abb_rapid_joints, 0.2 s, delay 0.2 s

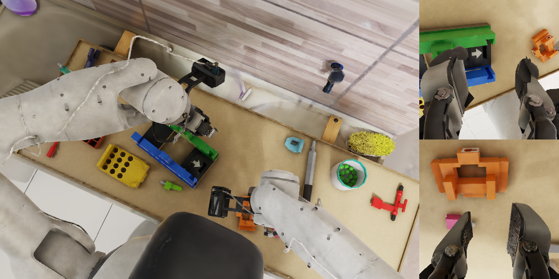R joints -111 69 136 -123 22 -32 51, 274 -92 99, -1 4 -100, 96 27 0, 35. L joints 110 52 -136 -108 -71 25 -56, 374 98 218, 12 -35 -93, -24 -92 32, 43. Camera 189 1 1060, 19 8 -98, 40 -91 0
T_ROB_R: MoveAbsJ [-111.4,68.5,136.2,-123.1,22.3,-32.4,50.7], vmax, fine, tool0;
T_ROB_R: g_MoveTo 34.8;
T_ROB_L: MoveAbsJ [109.7,51.9,-135.6,-107.8,-71.1,25.0,-55.8], vmax, fine, tool0;
T_ROB_L: g_MoveTo 43.1;

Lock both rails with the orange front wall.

T_ROB_R: MoveAbsJ [-112.1,69.5,136.5,-122.9,22.2,-32.4,50.5], vmax, fine, tool0;
T_ROB_R: g_MoveTo 34.5;
T_ROB_L: g_MoveTo 44.3;
